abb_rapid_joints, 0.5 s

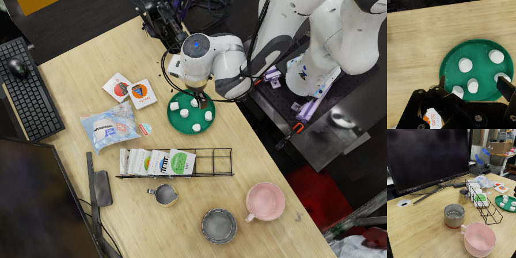R joints -11 1 -15 -150 3 151 -14, 391 -192 96, 1 0 -100, 26 96 0, 87. Camera 653 136 1168, -16 -21 -96, -79 62 0
MoveAbsJ [-11.0,1.2,-14.8,-149.9,3.1,151.5,-14.3], vmax, fine, tool0;
g_MoveTo 87.3;

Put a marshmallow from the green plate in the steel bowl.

MoveAbsJ [-10.6,5.0,-14.5,-149.6,5.6,154.7,-16.0], vmax, fine, tool0;
g_MoveTo 51.8;
